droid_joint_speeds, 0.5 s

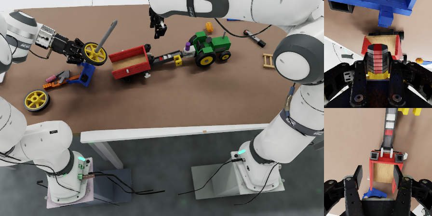R joints 43 6 -4 -105 6 121 112, 471 7 220, 6 17 -98, -96 -25 -10, 57. L joints 6 0 -2 -136 -52 102 -48, 424 300 118, -16 -82 -56, 99 -12 -11, 33. Camera -235 17 914, 44 -3 -90, -6 -100 0

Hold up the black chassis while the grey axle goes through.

[-0.04, 0.10, 0.00, -0.14, 0.12, 0.19, -0.06, 0.34, 0.00, 0.00, 0.00, 0.00, 0.00, 0.00, 0.00, 1.00]
